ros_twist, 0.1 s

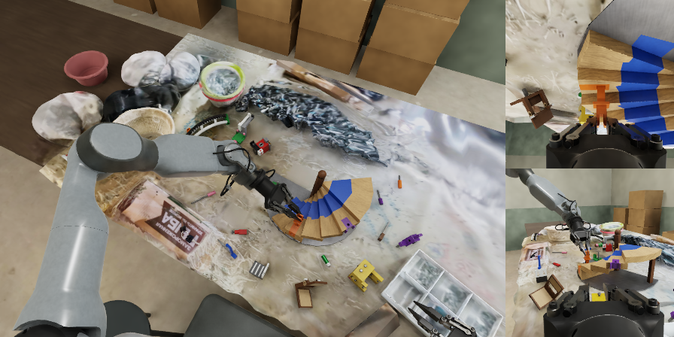R 390 -345 168, 39 89 -25, 92 -40 1, 23. L 516 -13 98, -10 -86 -50, 99 -11 0, 15. Camera 135 -39 949, 47 23 -85, 44 -90 0

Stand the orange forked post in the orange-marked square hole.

right_twist: {linear: {x: 0.000, y: 0.000, z: 0.000}, angular: {x: 0.00, y: 0.00, z: 0.00}}
right_gripper: {position: 0.024}
left_twist: {linear: {x: 0.000, y: 0.000, z: 0.000}, angular: {x: 0.00, y: 0.00, z: 0.00}}
left_gripper: {position: 0.000}
